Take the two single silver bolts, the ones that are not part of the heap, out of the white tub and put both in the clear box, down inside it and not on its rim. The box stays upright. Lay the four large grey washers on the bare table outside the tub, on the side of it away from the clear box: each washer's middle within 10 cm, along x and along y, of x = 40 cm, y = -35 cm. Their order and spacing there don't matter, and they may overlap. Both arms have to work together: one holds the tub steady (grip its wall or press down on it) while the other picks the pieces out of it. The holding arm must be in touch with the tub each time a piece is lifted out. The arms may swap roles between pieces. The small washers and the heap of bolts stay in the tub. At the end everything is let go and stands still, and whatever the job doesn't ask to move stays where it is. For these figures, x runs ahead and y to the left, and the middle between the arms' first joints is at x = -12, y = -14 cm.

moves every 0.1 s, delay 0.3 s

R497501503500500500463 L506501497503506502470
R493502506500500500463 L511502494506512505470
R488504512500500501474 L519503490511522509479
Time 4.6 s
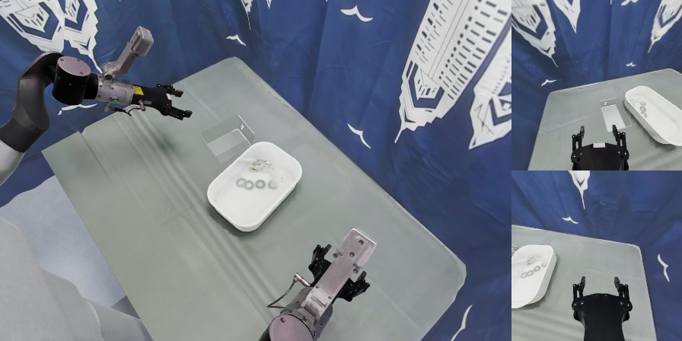C558 R538655290555559559574499433071e457645193 L451656395574559533540501408071e346640323

R485505515501500501492 L525503487515529511495
R481506520e495503508 L527504486517532513500
R478508521500500502500e495503509 L528505486517533514500
R474509524 L529504486517534514500
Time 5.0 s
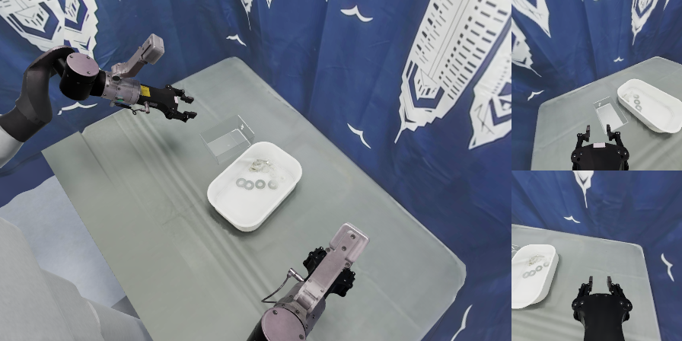C558 R536656293555559559574499433035e456646195 L457656391576561522517514403042e344634333

R475508525501499502500 L530502487518534513500
R475509525 L531501488518534513500
R476508524501500502500 L531501487517534513500
R475508525 L533500486517533512500
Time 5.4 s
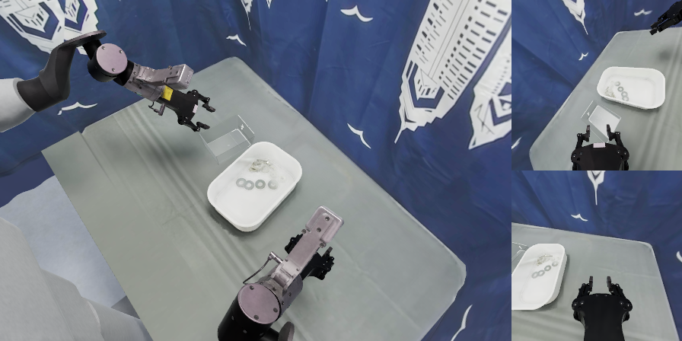C558 R527659301554560559574500433034e453647199 L468659384569572503466535413042e350622352

R475508525501500502500e497502511 L534500485517533512500
R475508524e501501509 L534500485516534512500e556477516
R476508524501499502500 L534500485516534512500e557472513
R477508523 L532500488518534512500
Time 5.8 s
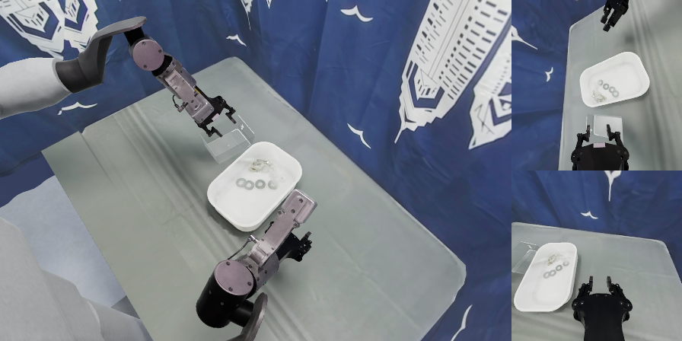C558 R518662311553560560574503432034e448649205 L479661378552585492424542451042e369615362

R479508521 L532500486518534512500
R482509517500499501500e504500506 L532505485516532512500
R485511515e509500503 L532510485516531512500e559472486
R491511511500500500500 L527515487514527511500e551473484
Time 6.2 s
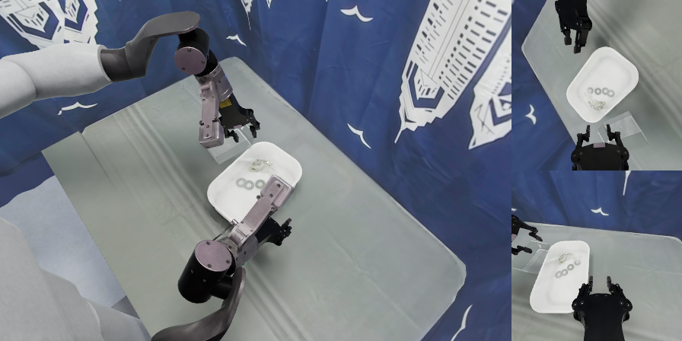C558 R509666320551561561574505433034e447649209 L491662371532595493405532504042e391606365

R492512509 L522516492513523509500
R494510506 L516516495509516507500
R495508505500500501500e511500498 L512514494506511505500
R498504503e512500498 L507506498503506502500e513490493
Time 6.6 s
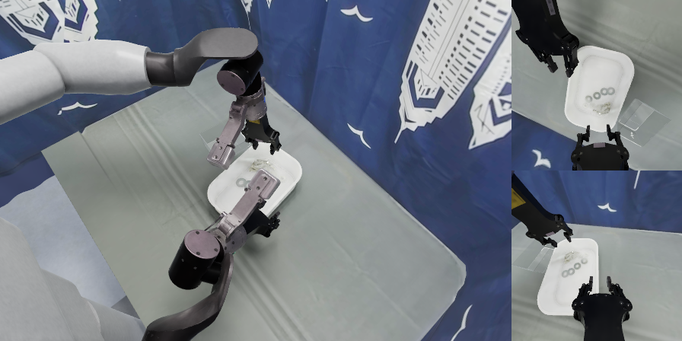C558 R503670325550561561574506433034e448649211 L503668365514599505415510552042e413598359

L503502499e505491499
L500498504
hold
hold
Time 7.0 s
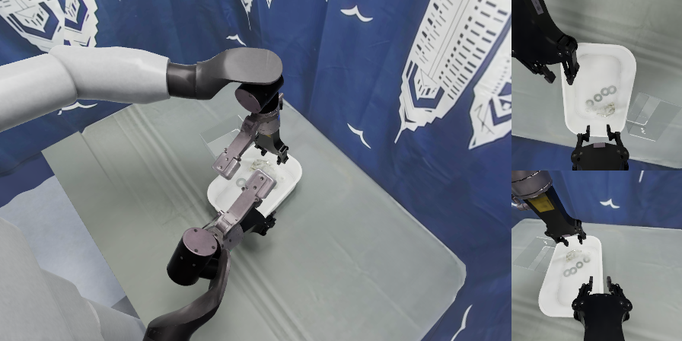C558 R502672327550561561574507433034e450649211 L507672364511599508421504561042e421596354

hold
R500507499500500500490 L503516502497500499500
R500514499500500500490 L505531504494501498500
R499517498499499500493 L502538504493502499500
R499515498 L502535503493501499500
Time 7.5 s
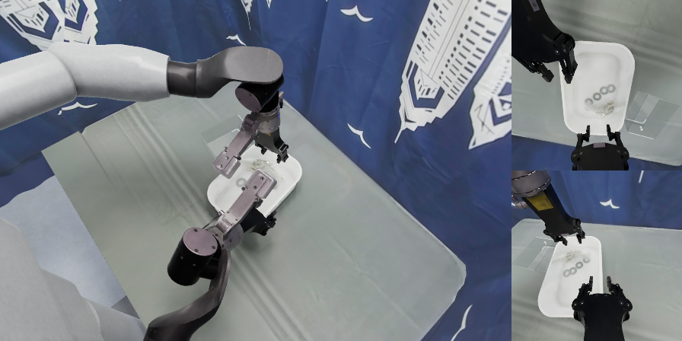C558 R503672327550561561574507433033e450649211 L507672364512599508421505561042e421595354

R500509499500500500475e509499496 L501524501496500500500
R500504499500500500475e509499497 L498516500
R501500500500500499486 L499510499
L499508499
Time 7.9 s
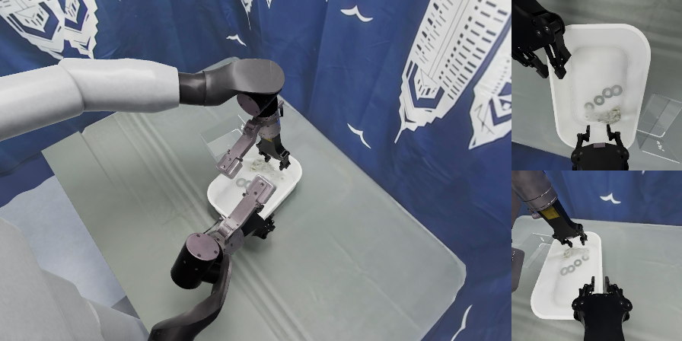C558 R502678326549561561574507433020e452649209 L509684366515599499422512562042e425599349

L499505499
L499504498
L498504498
L498504497
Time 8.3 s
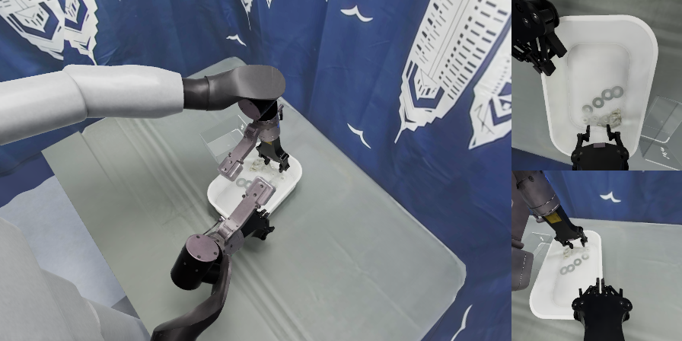C558 R502678326550561562574507433003e453649209 L509687366515599499422512561042e427600347

L498504497
L498504497
L498504498
L498504498
L499503495
L500503492
L502503491
L504503491
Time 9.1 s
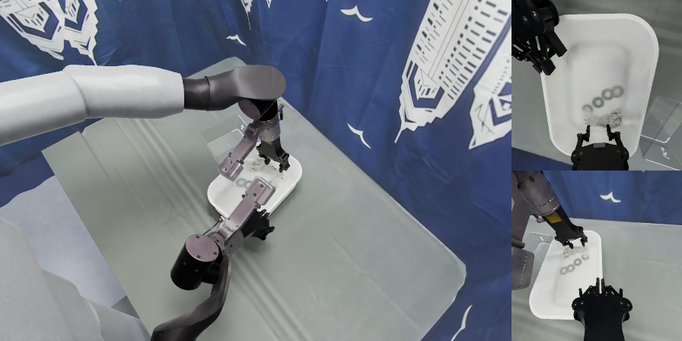C558 R502678326550561561574507433003e453649209 L509687366515599499422512561042e427600347

L505503490
L506503490
L503499494502502501500
L500495498505503502500
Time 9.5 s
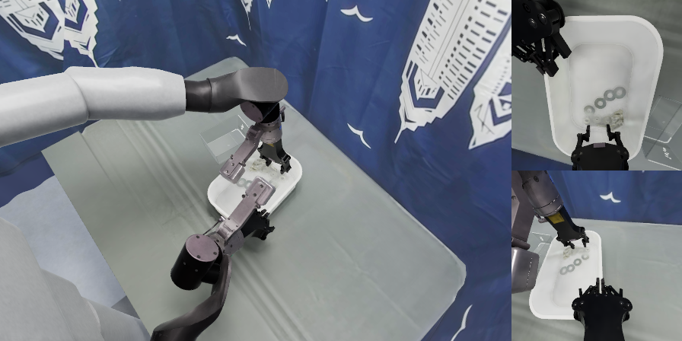C558 R502678326550561561574507433003e453649209 L510687365514599499422512561042e428600345

L499497502506504503500
L499500506507504503500
L499503506508503504500
L499503506507503504500
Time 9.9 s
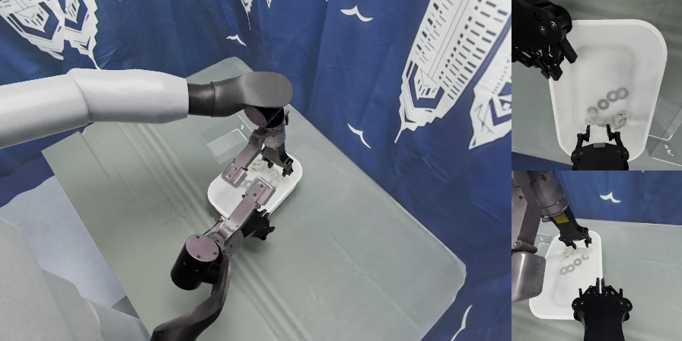C558 R502678326550561561574507433003e453649209 L511687363512599503423508564042e429600344

L499502503504502502500
hold
hold
hold
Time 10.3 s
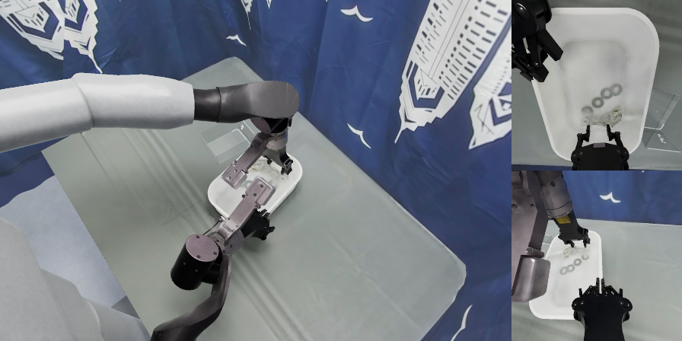C558 R502678326550561561574507433003e453649209 L511688366508599512426497568042e432599340

hold
L499503500501501500500
L499505500502502499500
L499507500501502499494
L498506500500501500494
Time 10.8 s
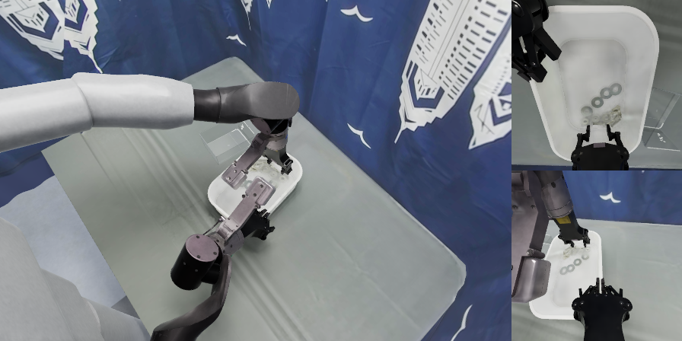C558 R502678326550561561574507433003e453649209 L511688366508599513426497568042e432599341

L498506500
L499506498
L499505498500500500486
L500503499500500500486
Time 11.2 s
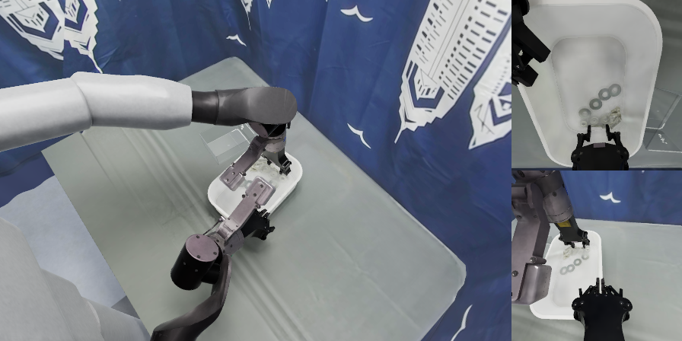C558 R502678326550561561574507433003e453649209 L510689367509599514428497569037e431600342

L499503499500500500490
L499503499500500500492
L498503499500500500492
L498503499500500501492
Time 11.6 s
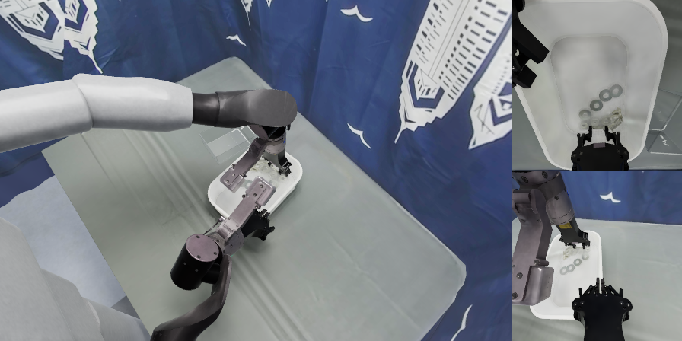C558 R502678326550561561574507433003e453649209 L511690366509598515428497569031e431600341

L498503499
L498503499
L498502499
L498502499
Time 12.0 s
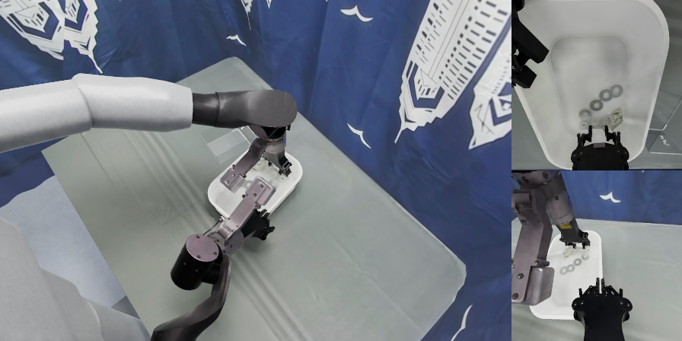C558 R502678326550561561574507433003e453649209 L511690366509598515428496569031e431600341

L498490499
L498477498
L500454499499499499490
L499440499499498498490
L486454509498484496490
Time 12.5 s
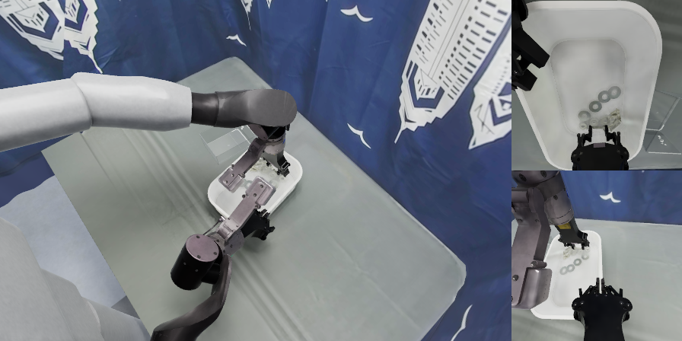C558 R502678326550561561574507433003e453649209 L509689366508599515428495569031e430600343

L473476517496471495490
L464495521495466496490e464494530
L464502520494466496490e465493525
L463503524496466497490
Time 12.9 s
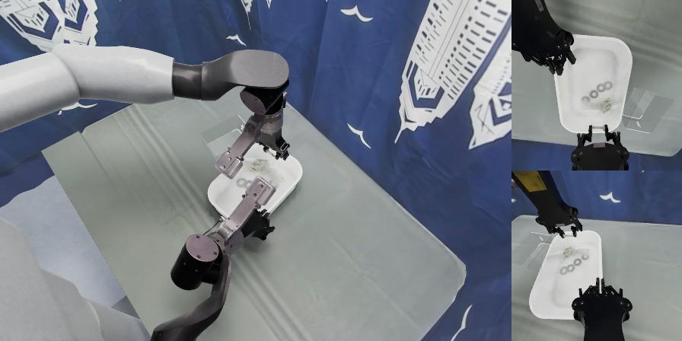C558 R502678326550561561574507433003e453649209 L505671368508599514417499556031e422594354

L463503523495465497490
L466504518495468497490
L469504517495471497490e470494514
L475503513496477497490e477489511
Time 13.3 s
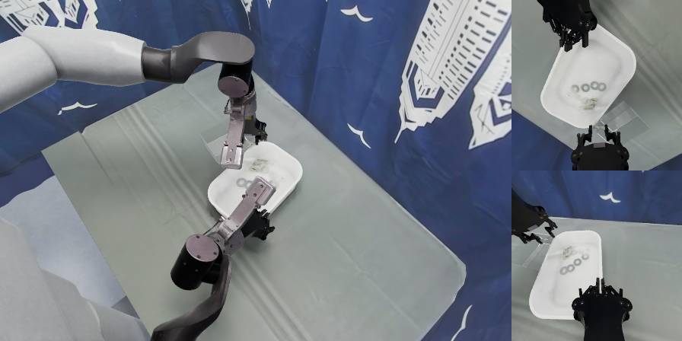C558 R502678326550561561574507433003e453649209 L491672377507599511401506508031e408593364

L480500515499483498490
L491499507499491499490
L498499501
hold
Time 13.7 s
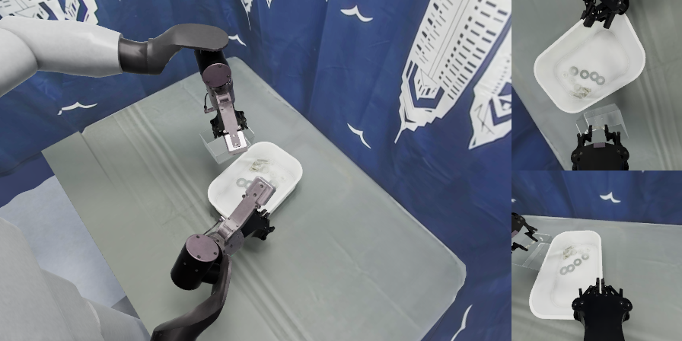C558 R502678326550561561574507433003e453649209 L478674384508599507406510467031e397592369

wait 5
L500517500
L501534502
L498540502500499501490
L498536502
